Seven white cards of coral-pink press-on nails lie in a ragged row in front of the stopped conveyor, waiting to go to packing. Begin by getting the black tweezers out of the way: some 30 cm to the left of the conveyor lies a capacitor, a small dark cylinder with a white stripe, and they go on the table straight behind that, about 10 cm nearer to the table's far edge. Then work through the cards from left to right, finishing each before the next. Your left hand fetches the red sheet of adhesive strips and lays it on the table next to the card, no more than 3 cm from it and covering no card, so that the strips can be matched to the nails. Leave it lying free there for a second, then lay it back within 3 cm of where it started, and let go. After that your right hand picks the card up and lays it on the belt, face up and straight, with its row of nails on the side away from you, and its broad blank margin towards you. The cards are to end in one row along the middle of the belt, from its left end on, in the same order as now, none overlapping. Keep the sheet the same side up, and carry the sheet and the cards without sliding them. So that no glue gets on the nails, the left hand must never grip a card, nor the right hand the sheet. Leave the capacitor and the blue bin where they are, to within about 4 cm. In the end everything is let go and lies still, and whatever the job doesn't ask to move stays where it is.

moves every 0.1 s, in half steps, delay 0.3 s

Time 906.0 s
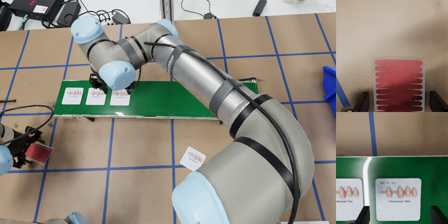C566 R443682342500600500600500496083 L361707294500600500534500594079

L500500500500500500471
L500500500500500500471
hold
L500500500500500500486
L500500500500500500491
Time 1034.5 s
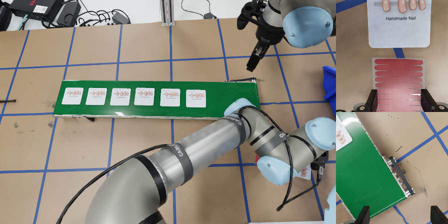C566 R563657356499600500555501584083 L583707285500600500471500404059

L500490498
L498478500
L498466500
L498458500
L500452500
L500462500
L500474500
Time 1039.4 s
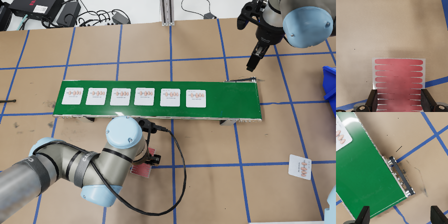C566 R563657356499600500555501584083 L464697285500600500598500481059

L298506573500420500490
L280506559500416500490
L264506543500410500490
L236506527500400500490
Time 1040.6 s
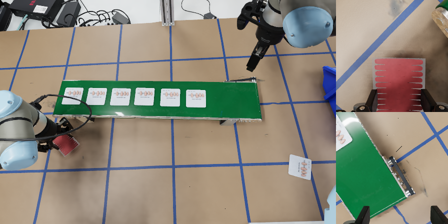C566 R563657356499600500555501584083 L387699301500600500565500576059

L422502470500468500490
L456500482500482500490
L478500490500492500490
L490500496
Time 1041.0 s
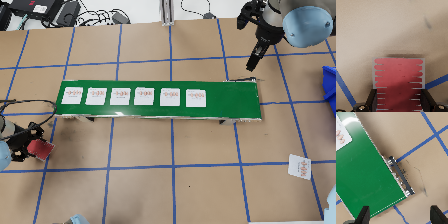C566 R563657356499600500555501584083 L366700295500600500540500592059

L496500498
hold
hold
L500514502
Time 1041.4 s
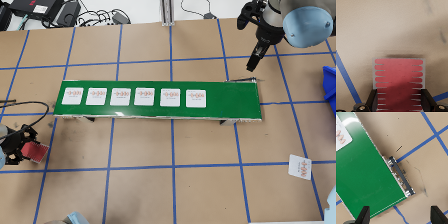C566 R563657356499600500555501584083 L362700293500600500534500594059

L500540502
L502554500
L502548500
L502534500
L502520500
L502512500
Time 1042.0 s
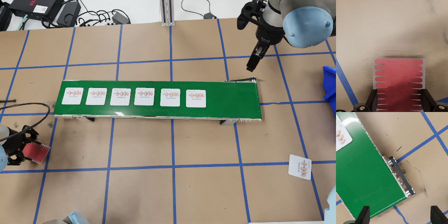C566 R563657356499600500555501584083 L361704293500600500534500594059

L502506500
L502504500
hold
hold
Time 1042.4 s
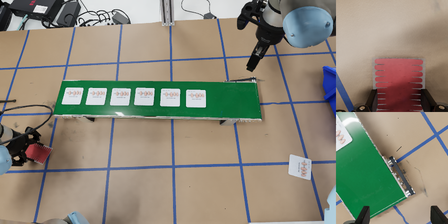C566 R563657356499600500555501584083 L361706293500600500535500594059

L502500500500500500529
L500500500500500500529
L500486500500500500529
L500474500500498500529
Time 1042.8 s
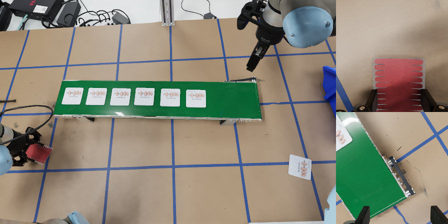C566 R563657356499600500555501584083 L362707293500600500535500594059

L500462500500498500517
L498454502
L498450502
L498448502
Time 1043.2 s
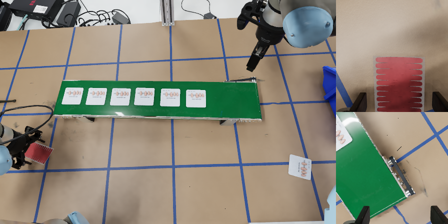C566 R563657356499600500555501584083 L362705293500600500534500594088

L498448502
L498448502
L498458502
L498470502
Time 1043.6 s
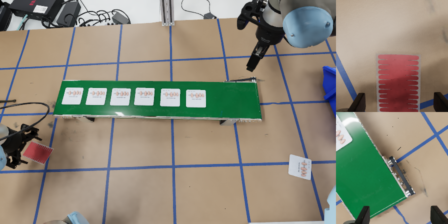C566 R563657356499600500555501584083 L362700293500600500534500594088

L498480502
L498488502
L498492500
L498494500
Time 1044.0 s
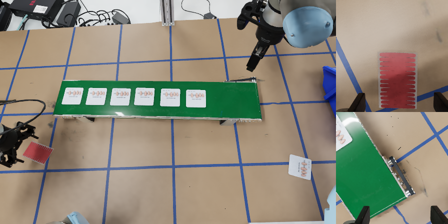C566 R563657356499600500555501584083 L362695293500600500534500594088

hold
hold
hold
hold
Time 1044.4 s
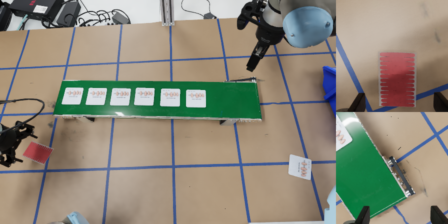C566 R563657356499600500555501584083 L362694293500600500534500594088

hold
R508502496500504500500
R532512482500512500500
R566526460500526500500
R604542430500544500500
R638558396500562500500
R664576361500578500500
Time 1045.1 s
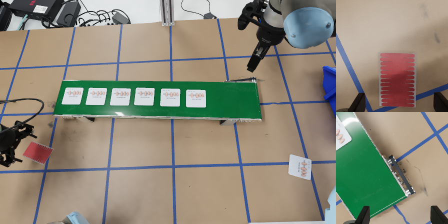C566 R566658355500600499557501582083 L362694293500600500534500594088

R673592327500590500500
R634574358500574500500
R627584334500580500500
R615594314500586500500
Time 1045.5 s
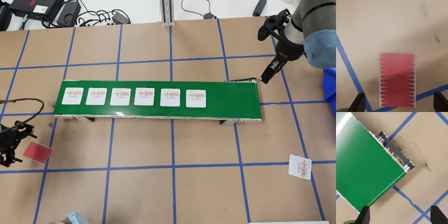C566 R580664344500600500574501568083 L362694293500600500534500594088

R609608286500594500500
R579588326500576500500
R563594316500578500500
R543594316500578500500
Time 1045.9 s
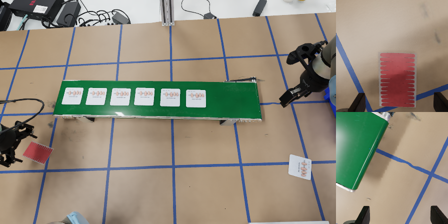C566 R599676321499600500594501534083 L362694293500600500534500594088

R529598312500580500500
R515596322500576500500
R503584348500566500500
R498564386500550500500
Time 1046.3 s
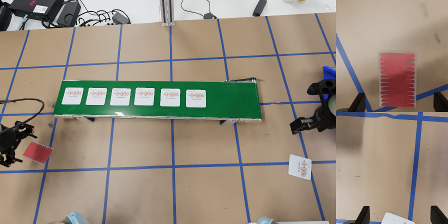C566 R606686301499600500600501505083 L362694293500600500534500594088

R496542426500534500500
R496524458500520500500
R498512478500510500500
R498506490
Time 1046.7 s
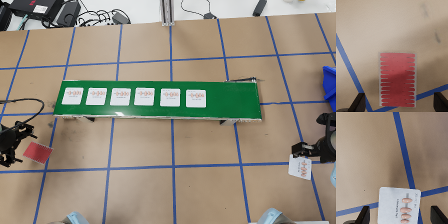C566 R607697281499600500597500475083 L362694293500600500534500594088

R500502496
hold
hold
hold
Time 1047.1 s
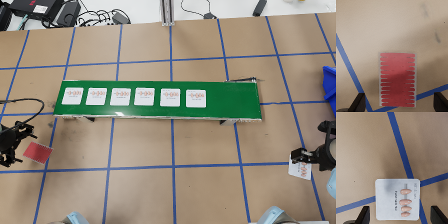C566 R607698278500600500596500471083 L362694293500600500534500594088

hold
R500520502
R498556502
R496574500
R496564500
R496546500
R496526500
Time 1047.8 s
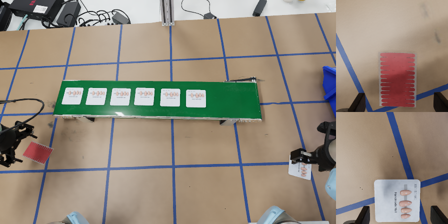C566 R607702278500600500596500471083 L362694293500600500534500594088

R498514500
R498506500
hold
hold
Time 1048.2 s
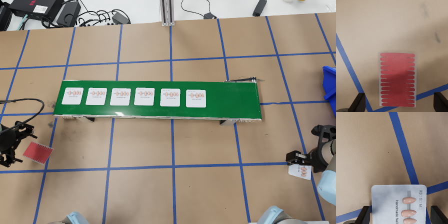C566 R607707278500600500596500471083 L362694293500600500534500594088

hold
hold
R500500500500500500480
R500500500500500500480
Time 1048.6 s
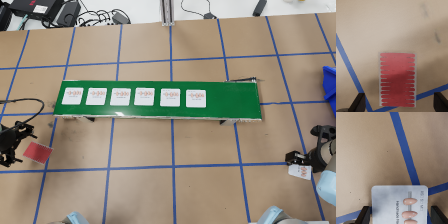C566 R607708278500600500596500471083 L362694293500600500534500594088

R500500500500500500480
hold
R500498498500500500491
R500496498500500500491
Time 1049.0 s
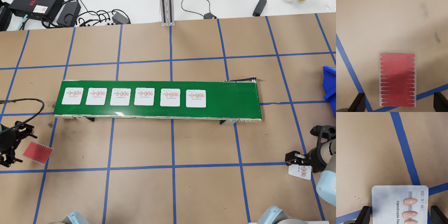C566 R607708278500600500596500471077 L362694293500600500534500594088

R500484500500500498491
R500474500
R502462500
R502456500
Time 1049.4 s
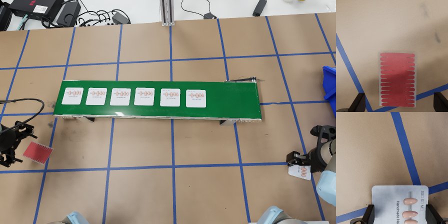C566 R606707278499600500596501471071 L362694293500600500534500594088

R502452500
R502462500
R502472500
R502484500
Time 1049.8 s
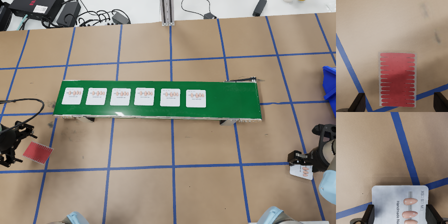C566 R606703278500600500596500471072 L362694293500600500534500594088

R502492502
R502496502
R502498502
hold
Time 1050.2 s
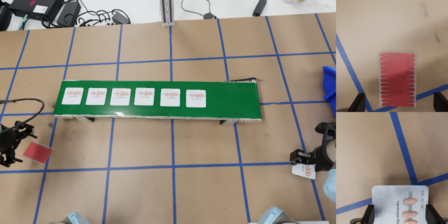C566 R606700278500600500596500471072 L362694293500600500534500594088

hold
R500496506500496500490
R496488524500482500490
R488476552500462502490
R474462586500438502490
R456450622500412502490
R431438654500390500490
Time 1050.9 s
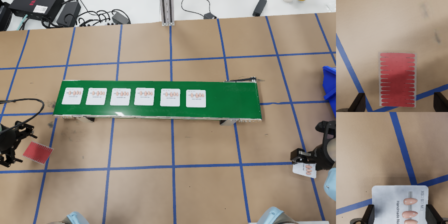C566 R606699279500600500597500475072 L362694293500600500534500594088

R401430678500372500490
R367426694500358500490
R331424699500350500490
R359442652500382500490
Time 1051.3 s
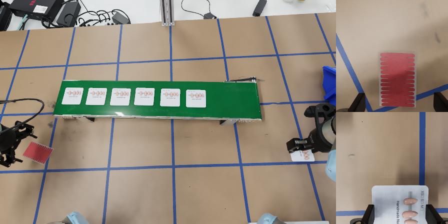C566 R602693292500600500600500506072 L362694293500600500534500594088

R334446645500380500490
R314448635498380500490
R288448629498374500490
R326462597498402500490
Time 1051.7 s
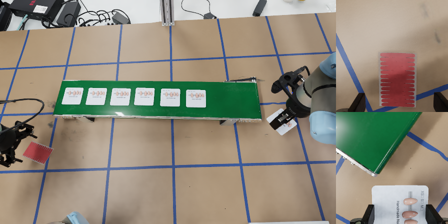C566 R584684317500600500577500564072 L362694293500600500534500594088

R320464583500406500490
R328470567500414500490
R340474555500422500490
R368480540500438500490
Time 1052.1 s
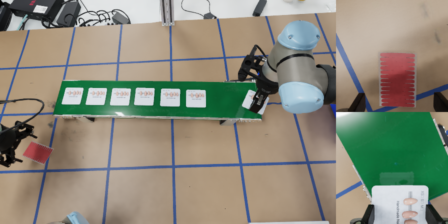C566 R564678330500600500543500590072 L362694293500600500534500594088

R410488524500458500490
R446494512500474500490
R472500506500486500490
R486502502498494500490
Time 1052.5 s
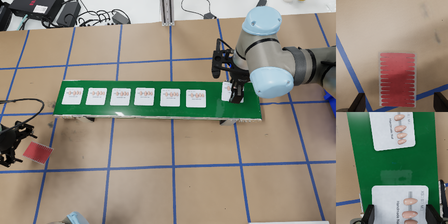C566 R544674338500600500510500599072 L362694293500600500534500594088

R494502500
hold
hold
hold
